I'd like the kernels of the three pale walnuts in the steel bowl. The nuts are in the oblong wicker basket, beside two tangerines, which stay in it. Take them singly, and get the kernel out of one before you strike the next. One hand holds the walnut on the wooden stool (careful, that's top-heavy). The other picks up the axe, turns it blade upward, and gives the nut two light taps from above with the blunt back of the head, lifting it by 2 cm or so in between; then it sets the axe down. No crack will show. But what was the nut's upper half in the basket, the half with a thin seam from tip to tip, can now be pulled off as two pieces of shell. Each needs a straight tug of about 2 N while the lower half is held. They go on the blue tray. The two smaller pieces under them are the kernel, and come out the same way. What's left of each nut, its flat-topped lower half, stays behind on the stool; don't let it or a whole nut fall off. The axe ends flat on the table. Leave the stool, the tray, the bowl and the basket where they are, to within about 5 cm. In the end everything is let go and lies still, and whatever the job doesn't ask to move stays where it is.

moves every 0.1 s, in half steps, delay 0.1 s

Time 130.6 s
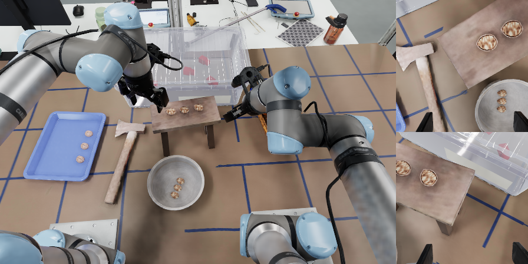C558 R532666371471587540582501557088 L459655365500600499594500466087

hold
hold
hold
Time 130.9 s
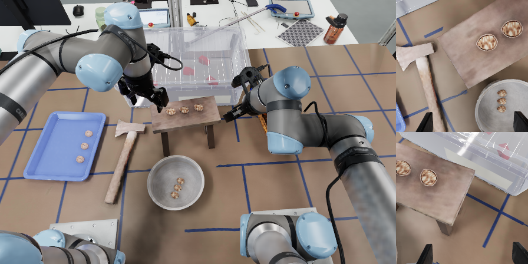C558 R532666371471587540582501557088 L459655365500600499594500466087

done
